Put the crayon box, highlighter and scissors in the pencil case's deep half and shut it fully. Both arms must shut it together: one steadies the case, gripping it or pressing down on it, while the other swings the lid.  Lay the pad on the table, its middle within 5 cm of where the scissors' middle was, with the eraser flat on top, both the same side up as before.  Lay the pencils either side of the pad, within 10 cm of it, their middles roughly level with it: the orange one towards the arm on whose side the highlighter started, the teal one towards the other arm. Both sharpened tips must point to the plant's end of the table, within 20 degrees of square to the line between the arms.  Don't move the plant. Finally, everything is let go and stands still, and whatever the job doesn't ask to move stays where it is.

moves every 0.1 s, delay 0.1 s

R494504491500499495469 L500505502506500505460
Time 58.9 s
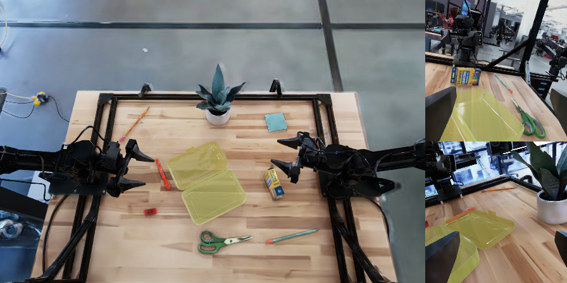C565 R545719346407517534537518591080 L445708324598498480480479404080

R487508481501499489469 L500510504511500509460
R478512468502498482480 L501519507520501516469
R472516459502496477500 L501525508525502521488
R468519452501494473500 L500527509528505523500
R467521452501494472500 L500529509528507524500
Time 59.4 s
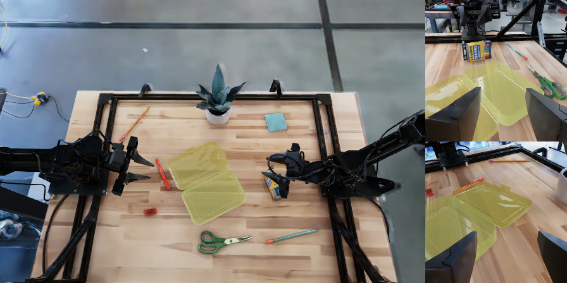C565 R534728329417547528534503594050 L446717327593532483480506402037

R467520451501493473500 L500528511527509525500
R468520451500491473500 L500527509527511525500
R468520452499490474500 L500527511525512525500
R468519451499490474500 L499528510524514526500
R469520450498489474500 L499527511522516527500
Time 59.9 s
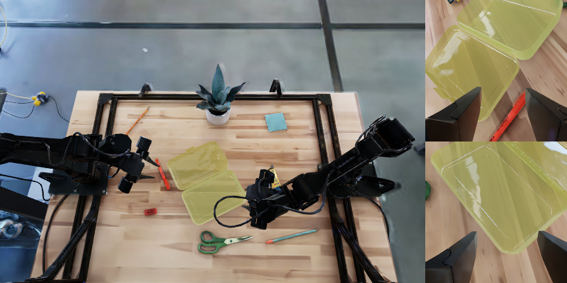C565 R518738304444581517518492598050 L446733331565576491452532418037

R468518451497488475500 L499526510520518527500
R469519451495487475500 L499527511518519527500
R469518451494487476500 L499526511517519527500
R474515461495490480500 L500521509513516523500
R480512470496492485500 L500517507509513519500
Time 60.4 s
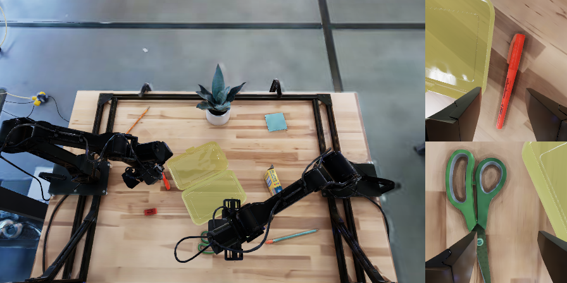C565 R503748281480598501494498600050 L446745336524597504417523449037

R489508482498495491500 L500510504504508511500
R494504491498497495500 L499505502502505506500
R498502498 L499502501501502502500
hold
hold
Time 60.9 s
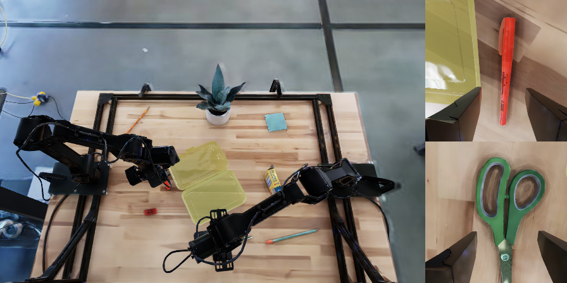C565 R499750276489599497489501599050 L445748337514599506412515456037

hold
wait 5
R506508501 L501510500500501500500
R511515502 L501520501500503500500
R511519501 L500522501
R507516500 L500518500
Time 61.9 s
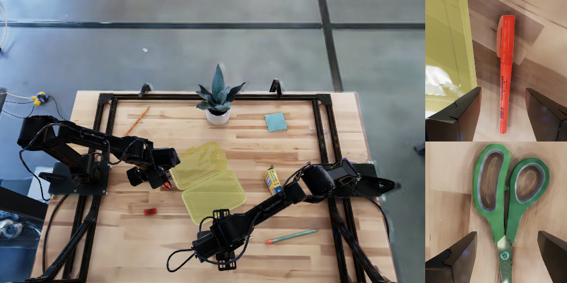C565 R503755276489599498489501599050 L446754338514599507410515459037

R502513500 L500514500
R500514500 L501512500
R500514500 L500507500500500500464
R500513500 L500503499500501500464
R500508500500500500460 L500501499500501500477
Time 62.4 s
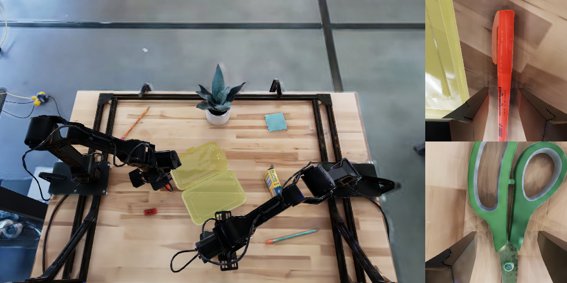C565 R503761276489599497489501599050 L446759338514599507410515459009

R501503501501500500460 L500500499499500500492
R500500500500500500463 L499500500500500500492
R500500500500500500470 L500500500500500500492
R500500500500500500470
R500501501500500500470
